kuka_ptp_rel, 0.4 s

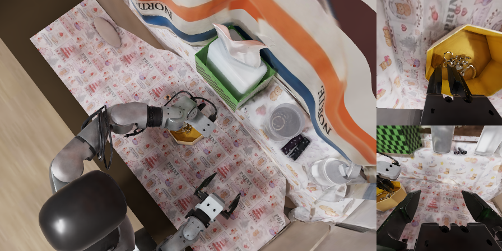R joints -3 -4 2 -39 2 40 11, 304 -125 122, 94 21 -28, 21 -98 0, 82. L joints -82 29 -74 40 -10 47 -57, 356 109 22, 10 -5 -99, -97 -22 -8, 12. Camera 214 -62 1072, 11 15 -98, 80 -60 0

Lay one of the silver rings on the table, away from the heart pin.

L: PTP_REL {A1 0.77, A2 -1.11, A3 0.17, A4 2.36, A5 0.26, A6 -1.55, A7 0.66}
L: GRIP(10.2)
